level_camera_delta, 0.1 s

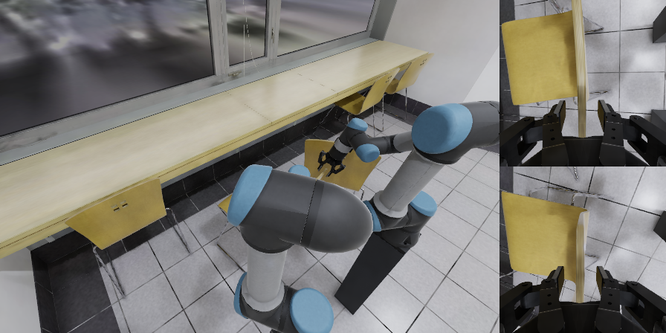R 373 852 894, -30 95 2, 77 25 -59, 40. L 158 853 677, -2 95 31, 59 26 -76, 40. Camera 941, 0 68 74, 100 0 0

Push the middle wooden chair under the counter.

R495523501500500500498 L496524505499500499498
